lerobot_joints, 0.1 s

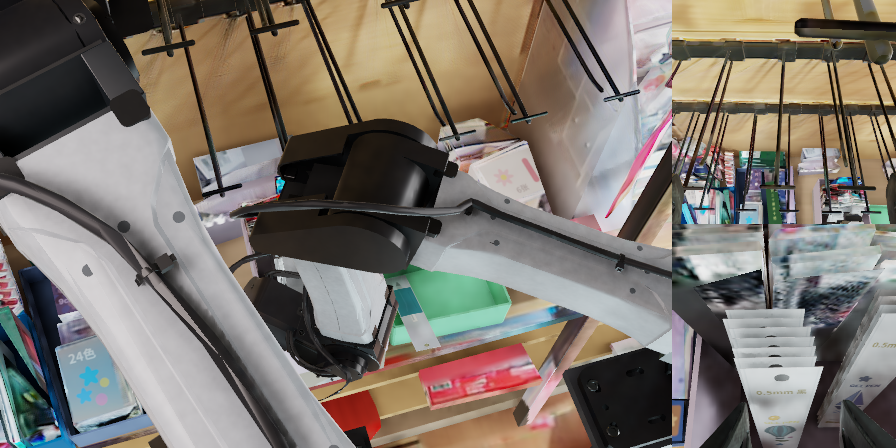R joints 57 171 69 39 37 47, 294 74 237, 70 -3 -71, 0 -100 4, 45. L joints 19 53 66 -47 15 10, 278 242 825, 84 2 -54, 2 -100 1, 98. Camera -146 162 1227, 46 -13 -88, -27 -96 0
{"right_j1.pos": 56.7, "right_j2.pos": 171.0, "right_j3.pos": 69.0, "right_j4.pos": 38.8, "right_j5.pos": 37.4, "right_j6.pos": 46.7, "right_grip.pos": 46, "left_j1.pos": 19.5, "left_j2.pos": 52.5, "left_j3.pos": 65.7, "left_j4.pos": -47.3, "left_j5.pos": 15.4, "left_j6.pos": 9.9, "left_grip.pos": 100}

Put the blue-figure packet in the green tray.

{"right_j1.pos": 56.7, "right_j2.pos": 166.7, "right_j3.pos": 62.2, "right_j4.pos": 43.0, "right_j5.pos": 38.5, "right_j6.pos": 47.1, "right_grip.pos": 48, "left_j1.pos": 19.5, "left_j2.pos": 52.5, "left_j3.pos": 65.7, "left_j4.pos": -47.3, "left_j5.pos": 15.4, "left_j6.pos": 9.9, "left_grip.pos": 100}
